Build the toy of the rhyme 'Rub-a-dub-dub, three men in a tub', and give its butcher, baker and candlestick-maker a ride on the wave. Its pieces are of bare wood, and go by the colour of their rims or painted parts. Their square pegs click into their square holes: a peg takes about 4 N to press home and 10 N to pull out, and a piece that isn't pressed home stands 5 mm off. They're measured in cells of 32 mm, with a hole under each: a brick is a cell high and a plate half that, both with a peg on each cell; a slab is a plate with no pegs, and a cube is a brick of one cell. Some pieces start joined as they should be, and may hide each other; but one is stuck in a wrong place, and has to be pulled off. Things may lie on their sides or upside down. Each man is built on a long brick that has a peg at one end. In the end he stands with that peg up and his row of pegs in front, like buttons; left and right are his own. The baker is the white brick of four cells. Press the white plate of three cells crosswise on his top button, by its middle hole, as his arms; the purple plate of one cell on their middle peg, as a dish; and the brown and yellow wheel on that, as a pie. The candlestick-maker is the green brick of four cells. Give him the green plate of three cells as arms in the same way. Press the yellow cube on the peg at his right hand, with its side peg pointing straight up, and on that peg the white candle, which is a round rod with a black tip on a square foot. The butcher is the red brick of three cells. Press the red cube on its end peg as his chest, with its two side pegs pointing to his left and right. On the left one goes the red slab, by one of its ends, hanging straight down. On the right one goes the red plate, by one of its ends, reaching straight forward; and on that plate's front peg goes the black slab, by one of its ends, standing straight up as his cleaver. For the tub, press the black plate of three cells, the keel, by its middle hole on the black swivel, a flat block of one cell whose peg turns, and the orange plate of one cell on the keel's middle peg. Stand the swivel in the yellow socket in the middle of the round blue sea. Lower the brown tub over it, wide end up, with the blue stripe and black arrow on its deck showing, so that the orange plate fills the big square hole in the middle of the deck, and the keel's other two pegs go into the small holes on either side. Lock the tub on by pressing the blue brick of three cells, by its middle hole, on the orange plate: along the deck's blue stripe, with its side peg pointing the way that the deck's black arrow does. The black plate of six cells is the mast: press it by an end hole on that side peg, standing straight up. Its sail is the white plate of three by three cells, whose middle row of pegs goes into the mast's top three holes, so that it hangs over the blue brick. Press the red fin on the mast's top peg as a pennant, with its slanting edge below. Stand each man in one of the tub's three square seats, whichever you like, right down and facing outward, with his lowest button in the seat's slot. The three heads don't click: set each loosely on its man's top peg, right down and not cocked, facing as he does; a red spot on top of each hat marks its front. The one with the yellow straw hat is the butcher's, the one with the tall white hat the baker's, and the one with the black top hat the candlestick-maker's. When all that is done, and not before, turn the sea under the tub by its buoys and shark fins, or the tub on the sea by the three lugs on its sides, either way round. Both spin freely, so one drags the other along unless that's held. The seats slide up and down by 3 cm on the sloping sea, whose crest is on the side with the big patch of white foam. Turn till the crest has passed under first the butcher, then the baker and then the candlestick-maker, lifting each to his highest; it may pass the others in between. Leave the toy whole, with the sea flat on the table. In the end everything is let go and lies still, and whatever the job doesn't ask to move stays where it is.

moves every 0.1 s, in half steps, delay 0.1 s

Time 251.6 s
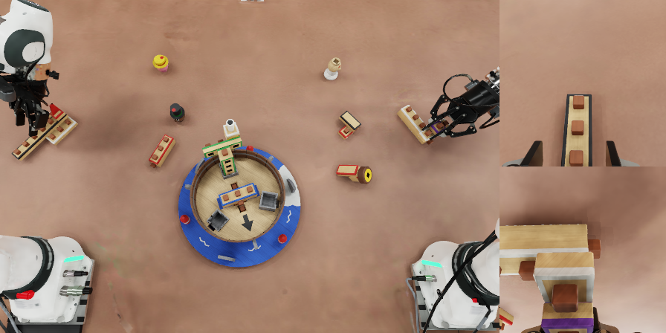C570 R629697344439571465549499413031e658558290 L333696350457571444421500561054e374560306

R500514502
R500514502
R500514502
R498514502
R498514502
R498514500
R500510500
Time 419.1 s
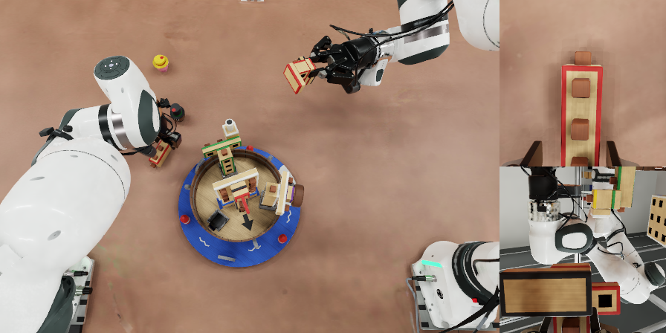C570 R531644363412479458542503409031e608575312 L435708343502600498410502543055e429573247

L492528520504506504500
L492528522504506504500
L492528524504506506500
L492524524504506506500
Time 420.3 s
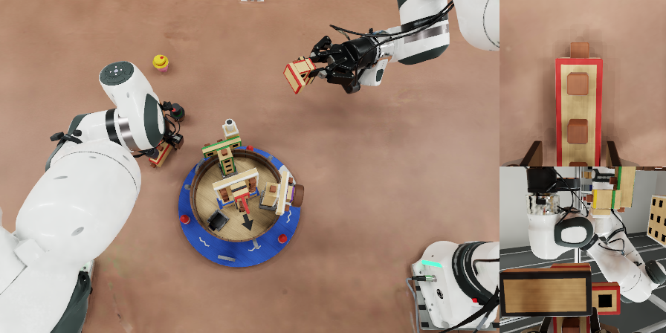C570 R531644363412479458542503409031e608575312 L435712344502600500411501545055e432577248

L492506504
L496502500
hold
L502496496
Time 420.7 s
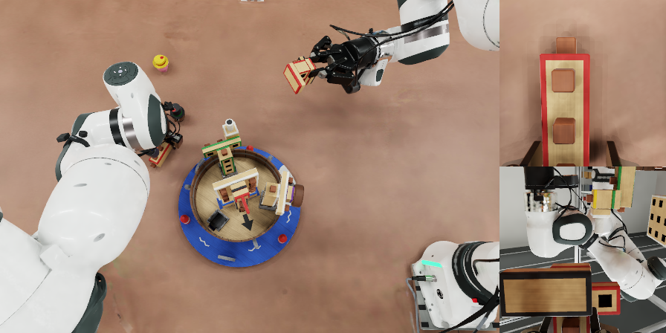C570 R531644363412479458542503409031e608575312 L434713346499600501411499545055e434580247

L502496496
L502496496
L502496496
L502496496
L502496496
L502496496
L502496496
L504494494
L506492494
L506494492
L506494492
L504496492
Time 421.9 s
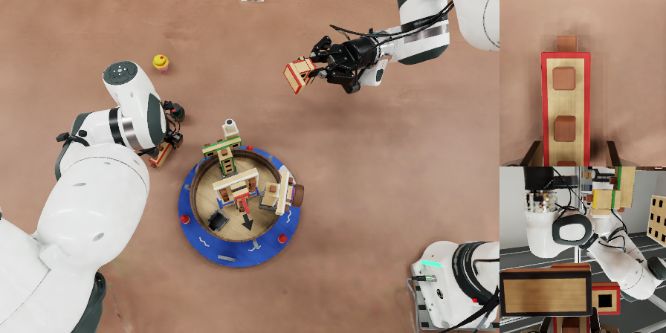C570 R531644363412479458542503409031e608575312 L434713346499600501411499545055e434580247

L502496492
L502496494
L502496494
L502496494
L500496494
L498498494
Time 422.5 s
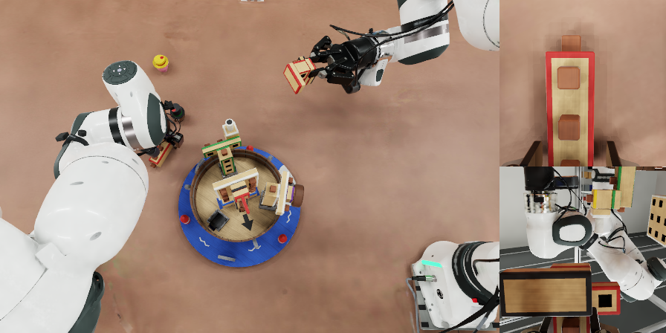C570 R531644363412479458542503409031e608575312 L435713346500600500411500545055e434580247

L496498494
L496500496
L496500498
hold
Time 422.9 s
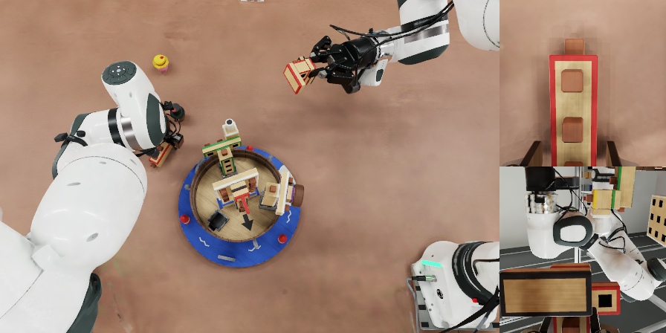C570 R531644363412479458542503409031e608575312 L435712345500600500411500545055e433579247

hold
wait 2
R494498498506500502490 L498500502500500502460
R486494498510500504490 L498500502500500502460
R470488495528498511490 L498500502500500500460
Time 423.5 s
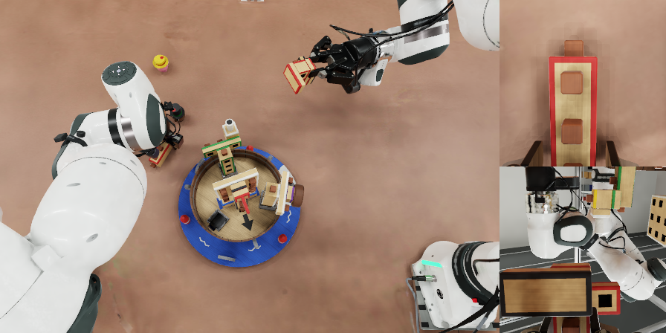C570 R531644363412479458542503409031e608575312 L434712345500600500411500545046e433579247

R456482493544498517490 L500500502500500500462
R442480489565496525490 L500500502500500500467
R434482487579494528490 L500500502500500500468
R430486487591492530490 L500486502500500500467
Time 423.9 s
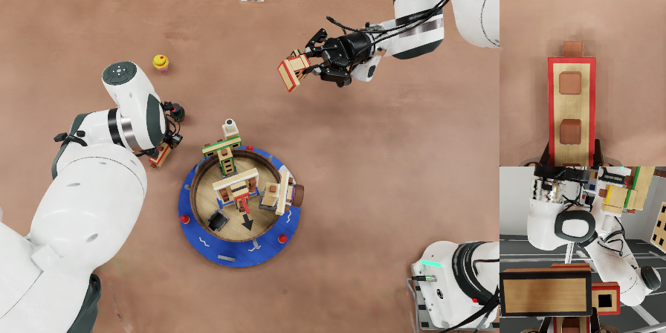C570 R526640362414479454541524412031e607575311 L434712345500600500411500545032e433579247

R430492487597492530490 L500470502
R432496489601492532490 L506444500500504498490
R436498491601492532490 L516422496500508494490
R436498491601494532490 L546422487500528480490
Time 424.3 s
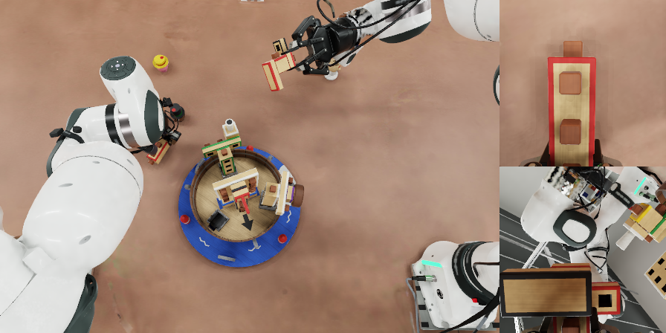C570 R517636361418488444535566434031e604575310 L434708347499600501411498546032e432577246

R436496491601494534490 L572430483497548470490
R436492491597494532490 L598442476499572458490
R438488489593494528490 L610444478501586450490
R442488489581494524490 L618444482507592444490
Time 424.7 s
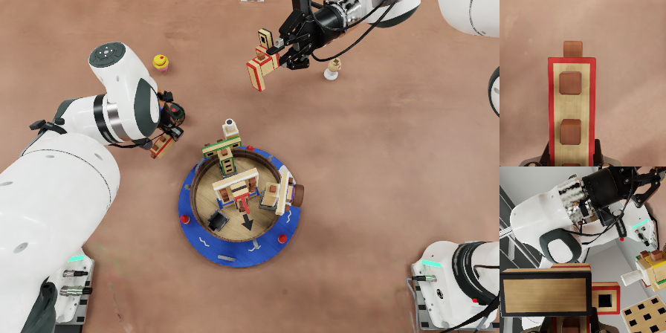C570 R508634361420500440521594472031e601574308 L443698345510600500425507565032e425569245

R448488489568494521490 L624440487513594438490e425428562
R460492489552496515490 L624442491519592436490
R468498493540498509490 L620444496523590434490
R482504494526498505490 L614452498527588433490
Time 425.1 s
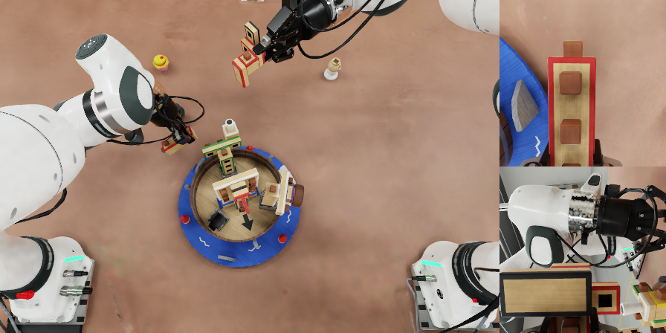C570 R501631360421509440511599501031e599571305 L457691341533594493467518592032e415559252

R490508494518498502490 L612456498529588431490
R494510494514498500490 L604458502533586431490
R496512496512500500490 L596460506537582429490
R494510496512500500490 L586464512543578429490
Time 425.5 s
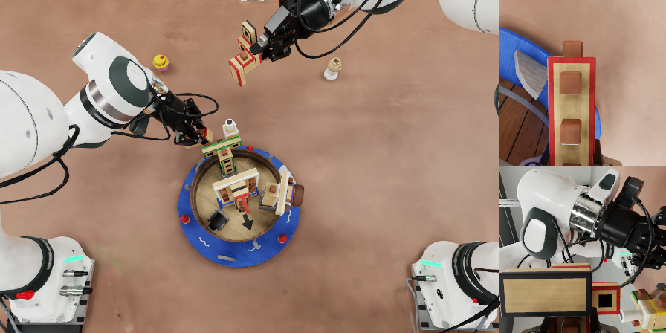C570 R500630359421511440510599505031e599571304 L470686338555581483516510598032e410556261

R494510496512500500490 L578470514547576427490
R496508494510498500490 L566476521550570425490
R496504492506498498490 L559484529552568425490
R498500494 L547496539557562427490
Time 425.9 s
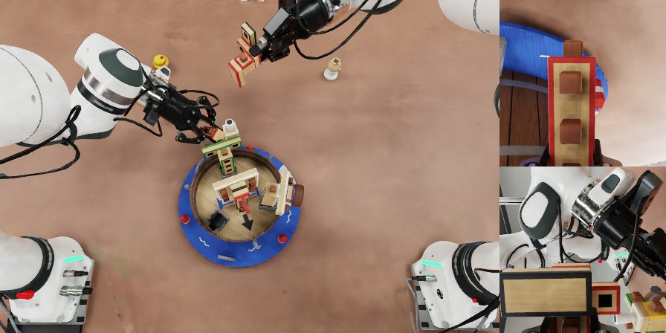C570 R499631359421513440510599510031e599571304 L478680336573562471551479584032e411558270

L541506547561558427490
L535516555563554427490
L533520559564552425490e580614592
L527522565566546423490e572622599
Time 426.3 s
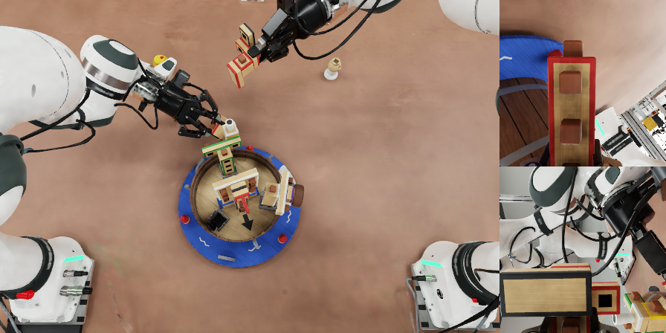C570 R499631359421515440510599511031e599570303 L481677338582541461557439556032e415564281

L525524571568544421490
L524526576570538419490
L522524580570534417490
L524522582570530415490
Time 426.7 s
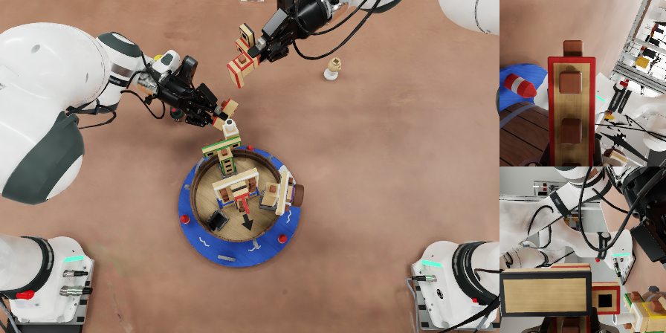C570 R499631359421515440510599511031e599570303 L482676345585523452536409520032e421577293

L524522584572528414490
L528522581574524414490
L530522579576520412490
L535520571578518414490
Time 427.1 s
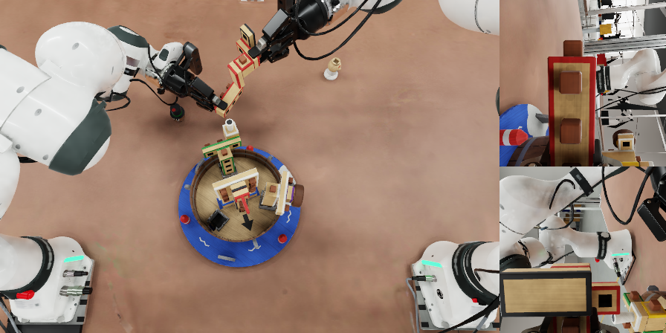C570 R499632359421515440510599511031e599570303 L483677355584508446499401483032e421591306

L539520563580516414490
L545518551582518416490
L549516541582518416490
L553514527584520416490
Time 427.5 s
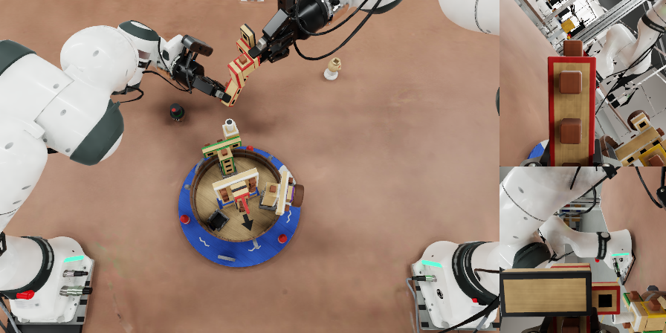C570 R499632359421515440510599511031e599570303 L487677363580500440462423449032e420603314

L554514515584522418490
L556514499580526420490
L556512489578528422490
L552510483567530431490
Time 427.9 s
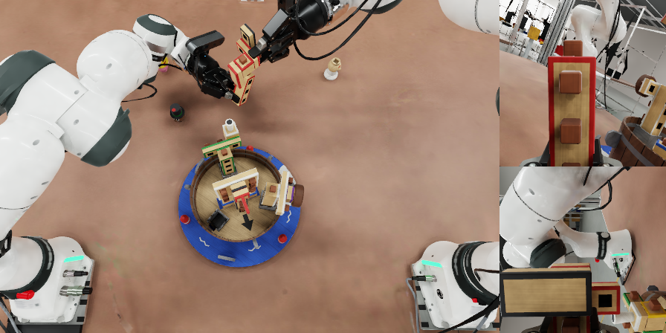C570 R499632359421515440510599511031e599570303 L495678363572501431435466432032e420613317

L546508479557528437490
L530492481543524449490
L516476484531520459490
L502458490519512470490
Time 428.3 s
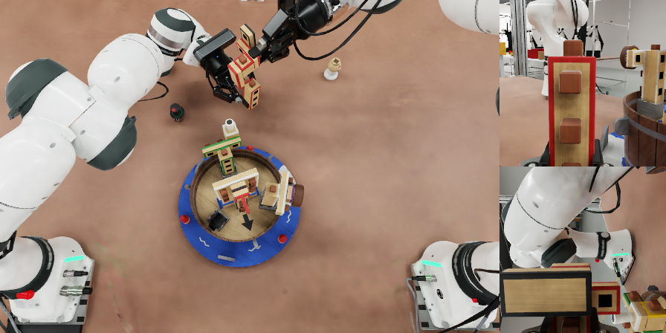C570 R499632359421515440510599511031e599570303 L501677359563505422422501437032e420618317

L496448494512506478490
L496440496506502482490
L498432496502498484490
L498438496502496484490
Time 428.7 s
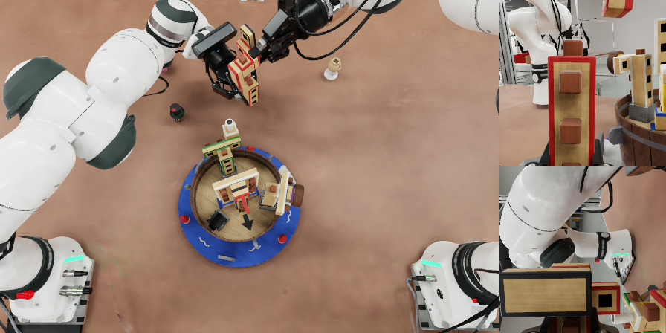C570 R499632359421515440510599511031e599570303 L501670358558507419419509442032e420616317

L496446494500496486490
L498464494500496488490
L498480494500496488490
L498494496500496490490
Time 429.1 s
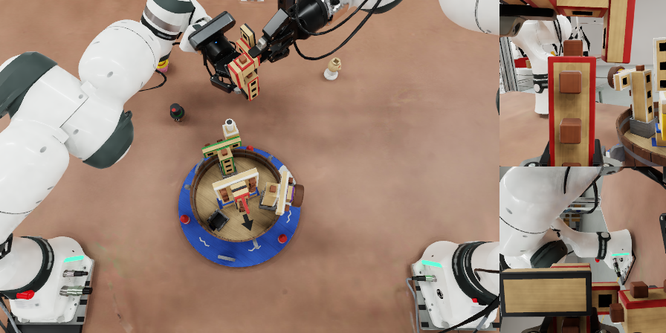C570 R499631359421515440510599511031e599570303 L501662358559506419419511442032e421612316

L496498496500498490490
L496500498500498490490
L496498498500498490490
L498498498500498490490
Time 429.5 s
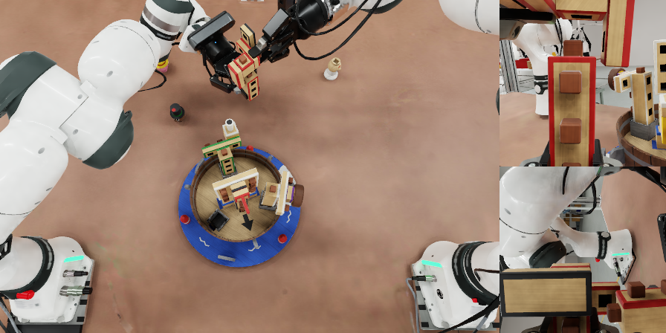C570 R499631359421515440510599511031e599570303 L501662358559505419419511442032e421611315

L500498500500498492490
L504496500500498494490
L506494500
L504496502
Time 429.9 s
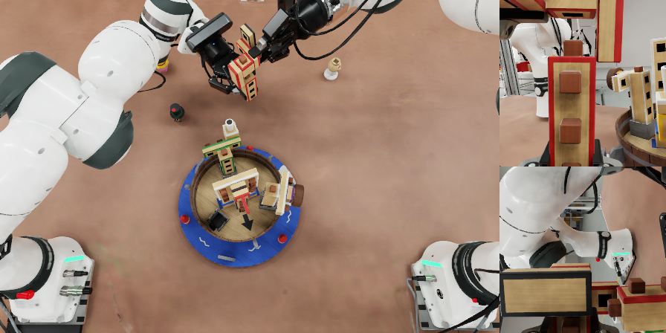C570 R499631359422514440510599510031e599570303 L500662357559504420420513442032e421611315

L504496502
L502498502
hold
hold
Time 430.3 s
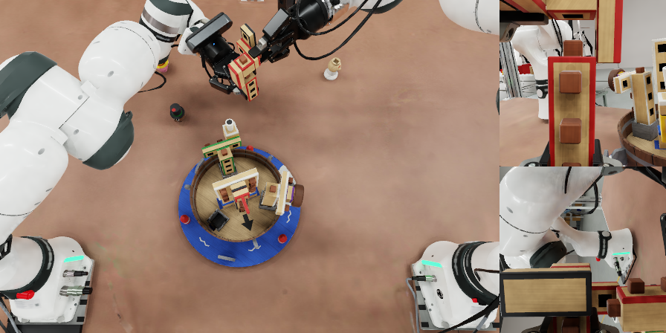C570 R499631359422514440510599510031e599570303 L500662357560504420420514441032e422611315

hold
L500496500
L498492500498500498490
L498490498
L498488498496500498490
L496488498
L494488496
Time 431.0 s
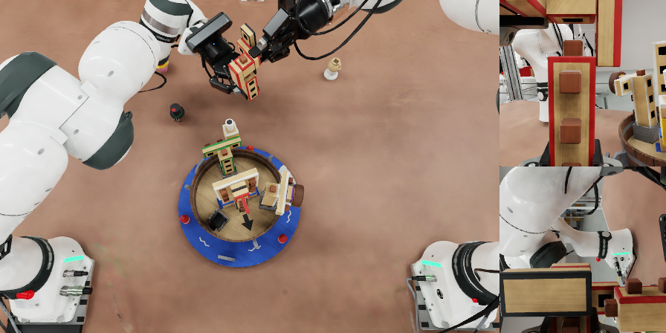C570 R499631359422514440510599510031e599570303 L501661357560502420421515441032e422610315

L494488496
L494486496
L496488496
L496490496
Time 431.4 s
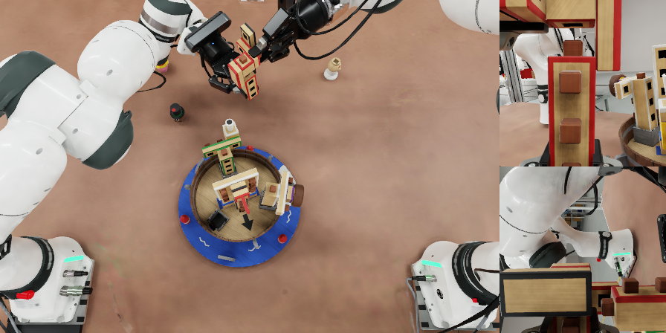C570 R499631359421514440510599510031e599570303 L500660357560501420421515440032e422610315

L496492496
L496494496
L496494496
L498494496
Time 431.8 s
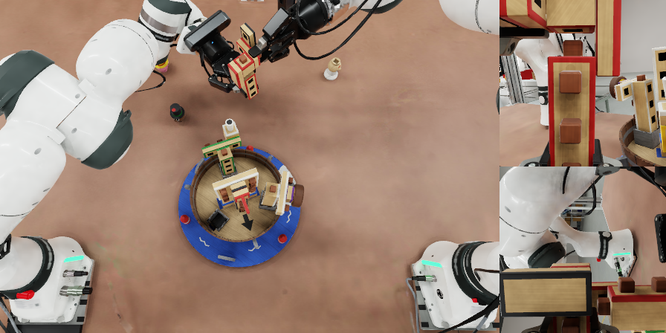C570 R499631359421514440510599510031e599570303 L500659357560501420421515440032e422609314

L498496496
L498496498
L498498498
L498498498
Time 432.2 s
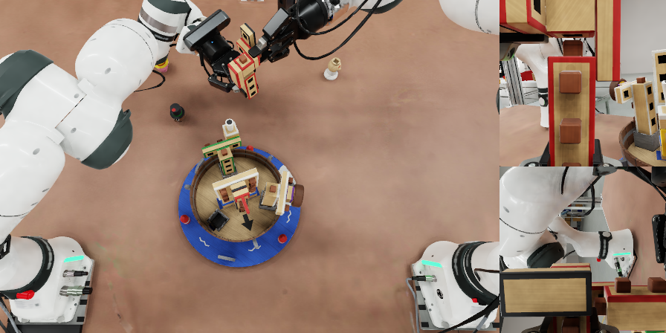C570 R499631359421514440510599510031e599570303 L500658357560501420421515440032e422609314

hold
L498500498
L498500498
L498498498
L498498498
L496498498
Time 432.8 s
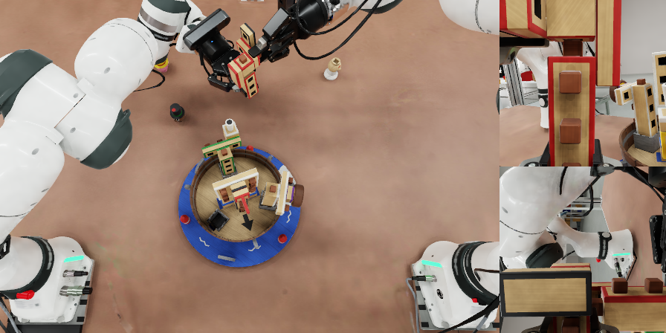C570 R499631359421514440510599510031e599570303 L500658357560500420421515440032e422608314

L496496498
L496494498
L496496498
L496498498
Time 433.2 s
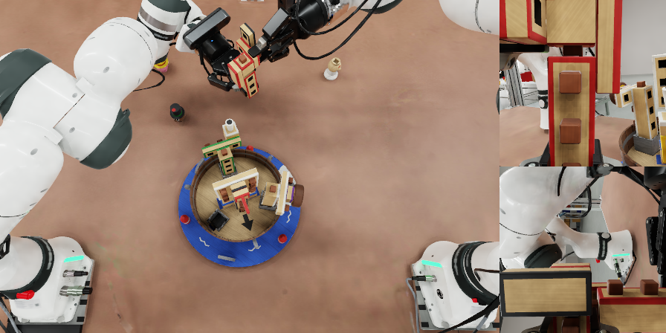C570 R499631359421514440510599510031e599570303 L500657357560500420421514440032e422608314

L496502498
L496502500
L496502500
hold
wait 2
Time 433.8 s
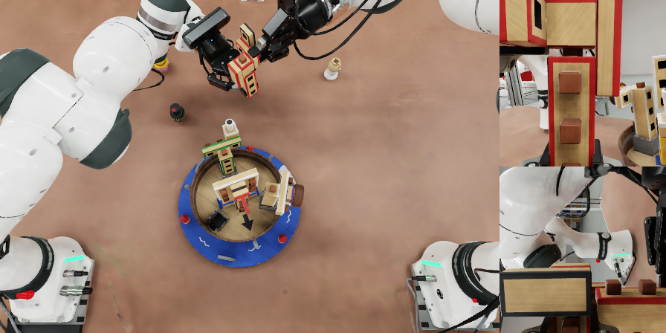C570 R499631359421514440510599510031e599570303 L500657356560500420421514440032e422607314

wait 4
R502504502 L500498500
R504508502 L500494500
R504512502 L498488500
R504518504502500498490 L498484500
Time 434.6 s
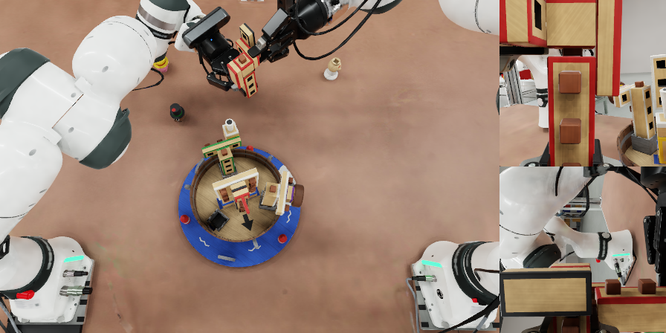C570 R499631359421514440510599510031e599570303 L499657356560501420421514441032e422607314

R504522504 L500478500
R506524504 L500474500498498496490
R506524504 L500472498
R506524504 L500470498
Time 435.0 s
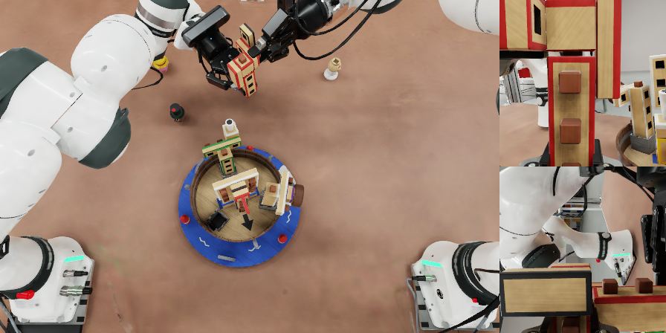C570 R499631359421514440510599510031e599570303 L499656356560502420420514441032e422606313

R504524504 L500472498
R504524504 L500474500
R504524504 L500474500
R504524504 L500474500
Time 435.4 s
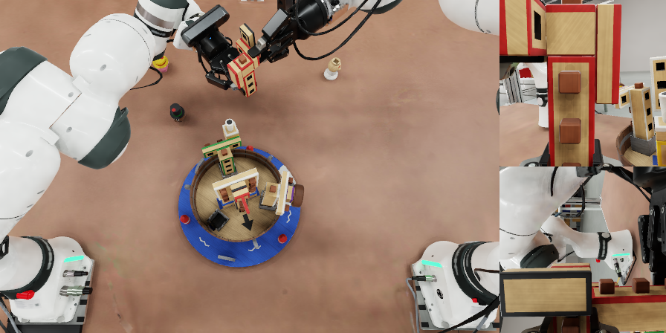C570 R499631359421514440510599510031e599570303 L499655356560502420421513441032e422606313

R504524504 L500474500
R504522504 L500474500
R504522504 L500474500
R504522504 L500474500
R506522504 L502474500
R506524504 L502476500
R506528504 L502480500
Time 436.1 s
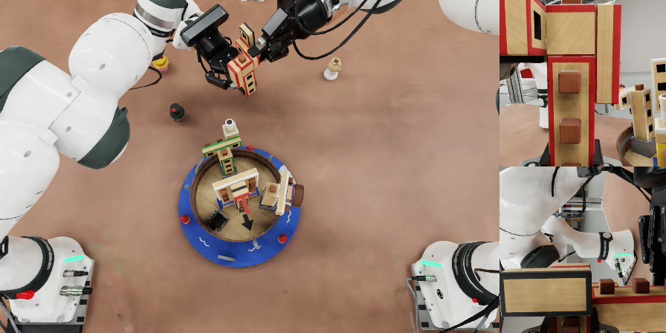C570 R499631359421514440510599510031e599570303 L499655356561502420421513440032e422605313

R506532504 L502484500
R506534504 L500486500
R506536504 L500488498
R506538504 L500490498
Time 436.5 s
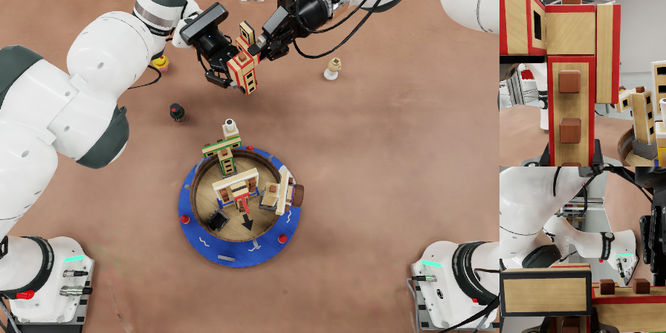C570 R499630359421513440509599510031e599570303 L499653356561502421421514440032e422604313

R506538506 L502492500
R506540506502502494490 L502494500
R506542506502502494490 L502494500
R506542506502502494490 L502494500
R506542506502502494490 L502496500
R506542506502502494490 L502496500
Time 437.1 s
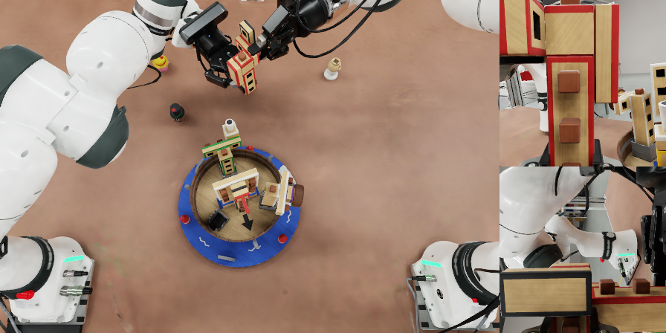C570 R499629359421513440508599510031e599570303 L499653356560501420421514440032e422604313

R506544508502502494490 L502498502
R506544508502502494490
R506546508502502494490
R500500500500500500490 L500500500
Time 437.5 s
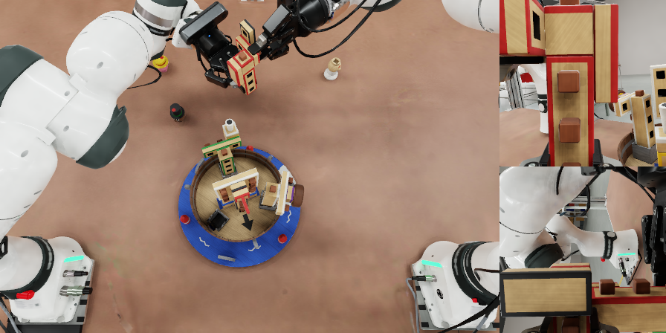C570 R499629358421513439508599510031e599570303 L499652356560500420421515440032e422604313

hold
hold
R500510502 L500510502
R500516502 L500516500
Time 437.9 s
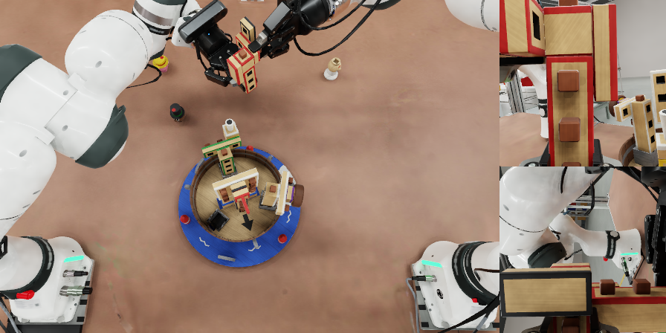C570 R499627358422512439507599510031e599569303 L499650356560499420421516440032e422604313

R500518502 L500518500
R500518502 L500518500
R500512502 L500520502
R498508502 L500522502
R498504500 L502526504
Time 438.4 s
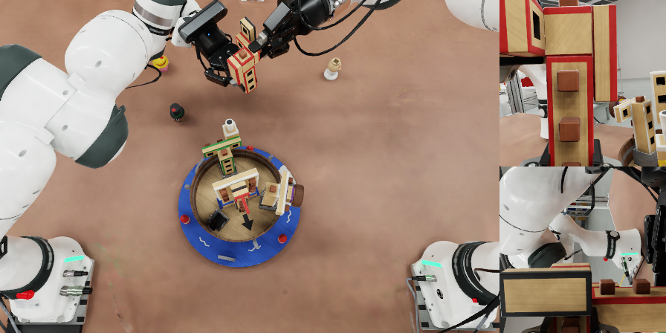C570 R499627358422512439507599510031e599569303 L499650356560498420421515440032e422604313

R498498500 L502528504
L502528504
L502528504
L502528504
L502528504
L502528504
L502526504
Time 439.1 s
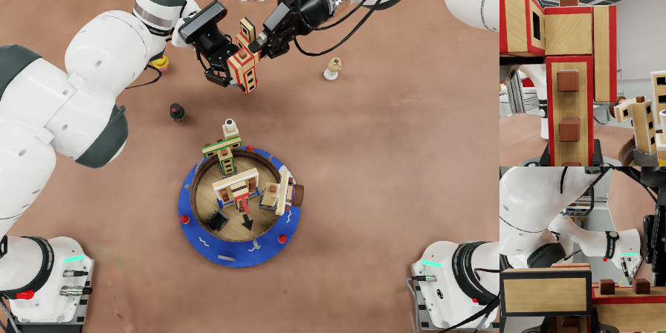C570 R499627358421512439508599510031e599569303 L499651356561498420421515440032e421604313

R498494498 L502524502
R498492498 L502522502
R498490498 L502518502
R498488498 L502518502
